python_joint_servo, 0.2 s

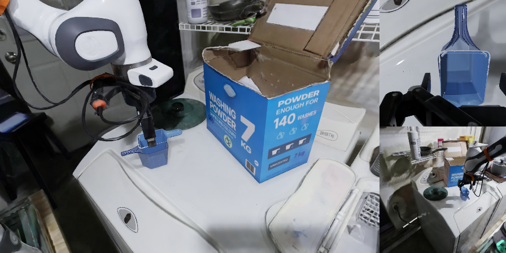R joints -4 -16 2 -151 0 135 24, 412 -18 96, 1 1 -100, 44 90 1, 88. Camera 197 -455 441, 52 64 -57, 73 -68 -9
arm.servo_j([-0.075, -0.288, 0.027, -2.632, 0.002, 2.348, 0.419])
arm.gripper.move(0.088)

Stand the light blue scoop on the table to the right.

arm.servo_j([-0.076, -0.253, 0.026, -2.633, 0.002, 2.379, 0.414])
